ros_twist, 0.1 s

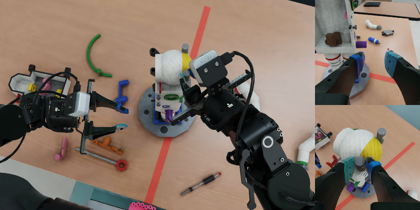R 320 -20 316, 58 65 -49, 75 -66 1, 14. L 236 93 192, 23 -96 -13, -97 -24 0, 25. Camera 60 -38 912, 30 9 -95, 28 -96 0

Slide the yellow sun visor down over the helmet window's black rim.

right_twist: {linear: {x: -0.047, y: -0.098, z: 0.024}, angular: {x: 0.02, y: 0.07, z: 0.04}}
right_gripper: {position: 0.026}
left_twist: {linear: {x: -0.001, y: 0.042, z: -0.101}, angular: {x: 0.89, y: 0.96, z: 0.66}}
left_gripper: {position: 0.035}
